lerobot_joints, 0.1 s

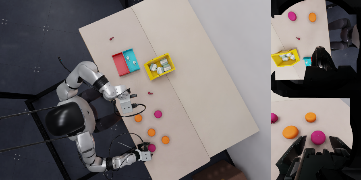R joints 12 -44 -24 -8 49 37 2, 262 -354 33, 78 -16 -61, -20 -98 0, 67. L joints -132 37 -91 4 -59 59 -65, 256 -18 204, 0 -21 -98, -99 15 -4, 0. Camera 290 -60 1077, 3 8 -100, 92 -40 0
{"right_j1.pos": 12.0, "right_j2.pos": -43.9, "right_j3.pos": -24.0, "right_j4.pos": -8.2, "right_j5.pos": 48.5, "right_j6.pos": 37.0, "right_j7.pos": 1.6, "right_grip.pos": 82, "left_j1.pos": -131.8, "left_j2.pos": 37.1, "left_j3.pos": -90.8, "left_j4.pos": 3.8, "left_j5.pos": -59.3, "left_j6.pos": 59.0, "left_j7.pos": -65.1, "left_grip.pos": 0}

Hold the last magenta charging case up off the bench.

{"right_j1.pos": 10.1, "right_j2.pos": -43.5, "right_j3.pos": -22.1, "right_j4.pos": -4.3, "right_j5.pos": 46.7, "right_j6.pos": 35.1, "right_j7.pos": 2.7, "right_grip.pos": 83, "left_j1.pos": -131.8, "left_j2.pos": 37.1, "left_j3.pos": -90.8, "left_j4.pos": 3.8, "left_j5.pos": -59.3, "left_j6.pos": 59.0, "left_j7.pos": -65.1, "left_grip.pos": 0}
